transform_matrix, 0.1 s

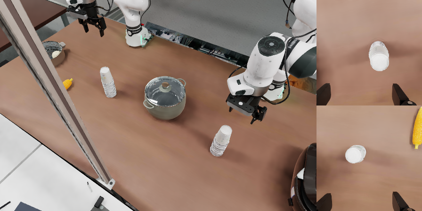R 485 -393 418, 2 -2 -100, 16 -99 2, 89. L 544 441 365, -4 6 -100, -17 -98 -5, 89. Camera 1142 422 1090, -51 -33 -80, -53 85 -1
right matrix: 0.987 0.163 0.018 0.485 0.163 -0.987 -0.016 -0.393 0.015 0.019 -1.000 0.418; gripper: 0.089
left matrix: 0.985 -0.168 -0.042 0.544 -0.166 -0.985 0.056 0.441 -0.051 -0.048 -0.998 0.365; gripper: 0.089

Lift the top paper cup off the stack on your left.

right matrix: 0.964 0.247 0.096 0.444 0.246 -0.969 0.025 -0.311 0.099 -0.001 -0.995 0.415
left matrix: 0.963 -0.268 -0.011 0.533 -0.268 -0.963 0.015 0.421 -0.015 -0.012 -1.000 0.323
